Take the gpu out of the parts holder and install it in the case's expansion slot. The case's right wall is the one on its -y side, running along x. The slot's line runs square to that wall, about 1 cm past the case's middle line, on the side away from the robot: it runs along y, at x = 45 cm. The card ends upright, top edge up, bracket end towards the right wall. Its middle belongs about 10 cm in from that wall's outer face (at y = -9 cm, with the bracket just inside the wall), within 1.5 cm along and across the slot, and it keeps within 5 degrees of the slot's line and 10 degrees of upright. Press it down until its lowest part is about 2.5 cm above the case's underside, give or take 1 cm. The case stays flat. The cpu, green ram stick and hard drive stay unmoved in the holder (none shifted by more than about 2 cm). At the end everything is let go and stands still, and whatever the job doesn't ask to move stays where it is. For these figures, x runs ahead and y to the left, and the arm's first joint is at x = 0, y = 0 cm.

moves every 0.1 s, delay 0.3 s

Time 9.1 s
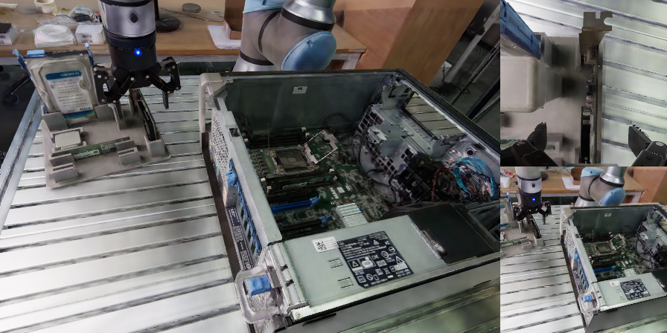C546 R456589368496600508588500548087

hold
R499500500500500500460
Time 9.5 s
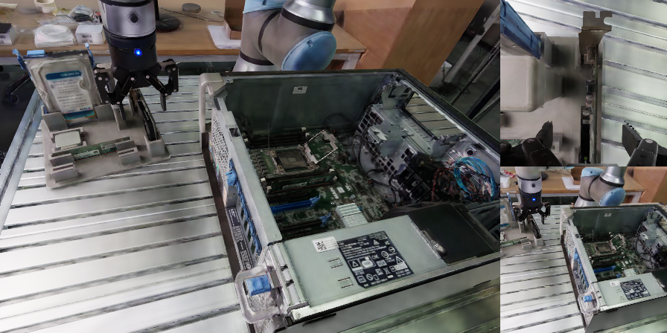C546 R456589368496600508588500548069

R500500500500500500460
R500500500500500500460
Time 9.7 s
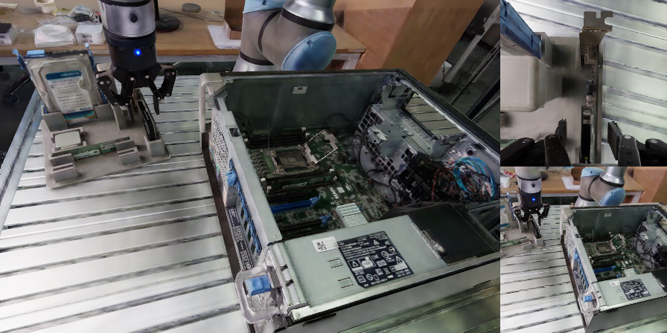C546 R456588368496600508588500548047

R500500500500500500473
R500500500500500500483
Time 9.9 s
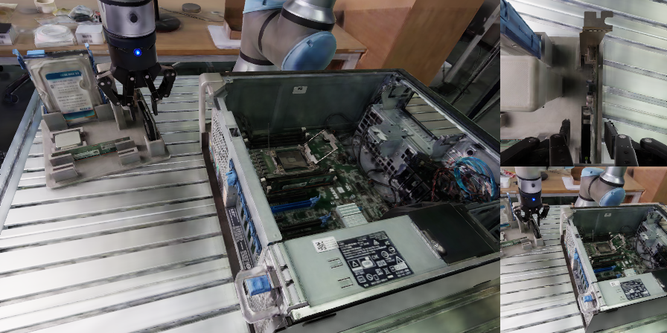C546 R456588368496600508588500548034

R500500500500500500483
R500500500500500500483
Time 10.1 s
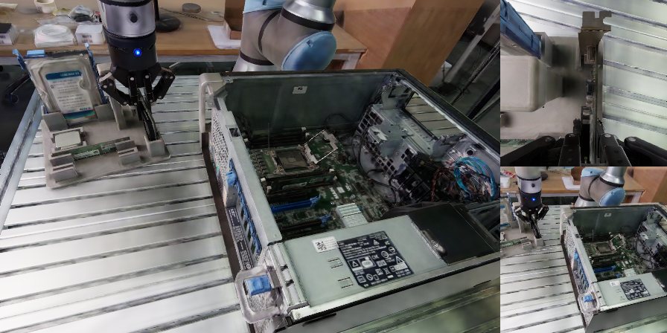C546 R456588368496600508588500548016

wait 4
R500494500
R500488500
R500482500
R499477500
R500475500
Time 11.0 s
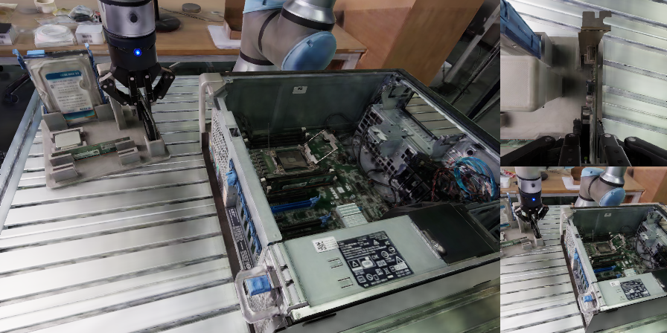C546 R456588368496600508588499548016

R500475500
R500474500
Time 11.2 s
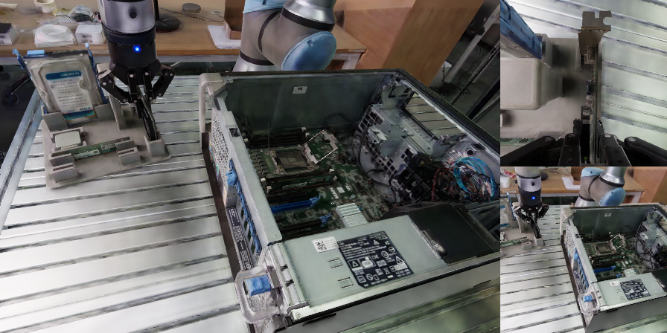C546 R456586368496600508588499548016

R500474500
R500479500
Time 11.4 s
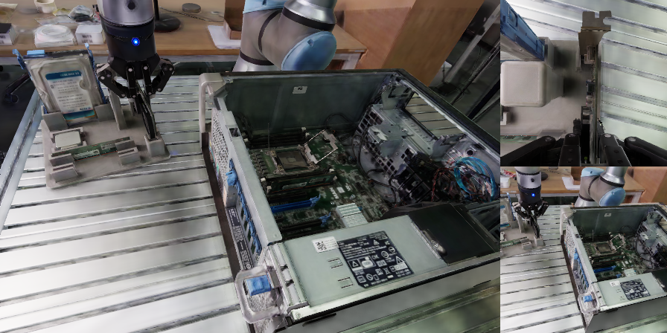C546 R456583368496600508588499548016

R500479500
R501479499
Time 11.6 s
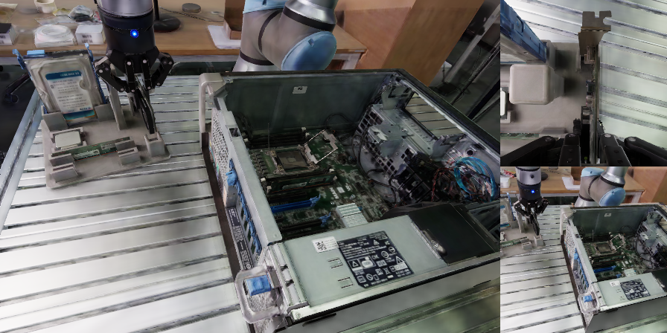C546 R456580368496600508588499548016

R502477499
R502476499
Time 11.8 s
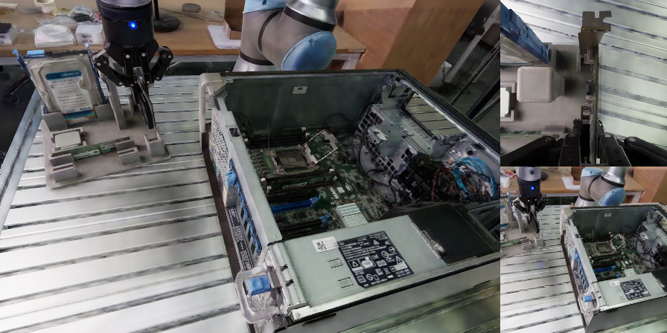C546 R456577368496600508588499548016

R503475499
R503474499
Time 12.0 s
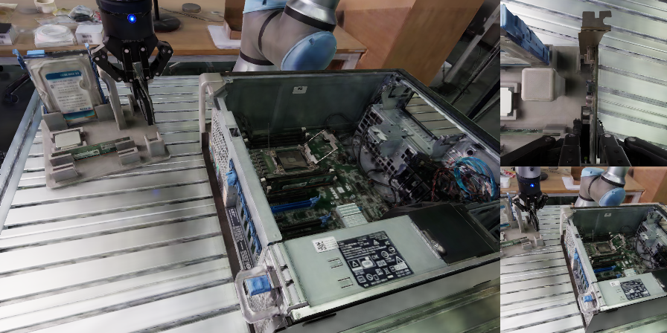C546 R456576368496600508588499548016

R503475499
R503474499
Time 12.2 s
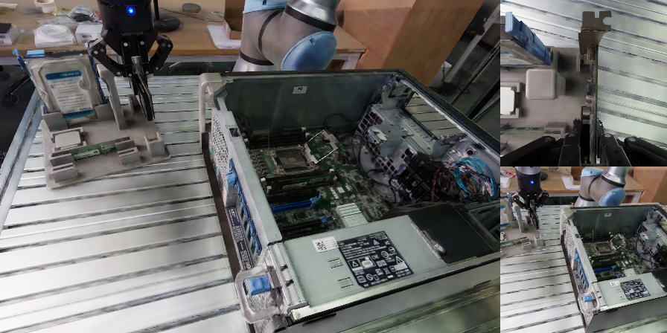C546 R456573368496600508588499548016

R503474499
R503474499
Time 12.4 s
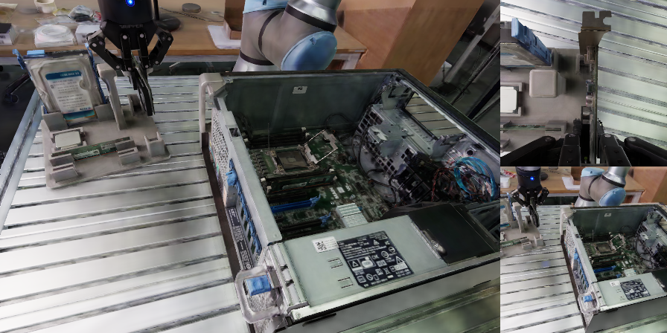C546 R457569368496600508588499548016

R504474499
R504474499
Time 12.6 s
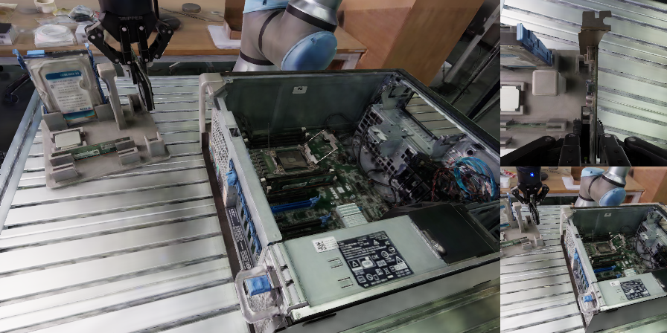C546 R457567368496600508588499548016

R504474499
R503475499
